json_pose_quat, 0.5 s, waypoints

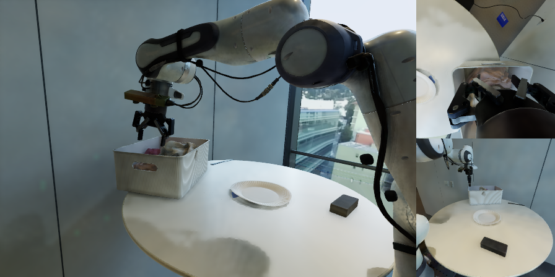R 713 150 195, 14 10 -99, 82 55 17, 87. Camera 35 477 339, 74 -65 -16, -66 -75 3
{"arm": {"position": [0.713, 0.150, 0.195], "rotation": [0.037, 0.468, 0.880, 0.075], "gripper": 0.087}}

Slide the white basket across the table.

{"arm": {"position": [0.720, 0.150, 0.149], "rotation": [0.038, 0.468, 0.880, 0.074]}}
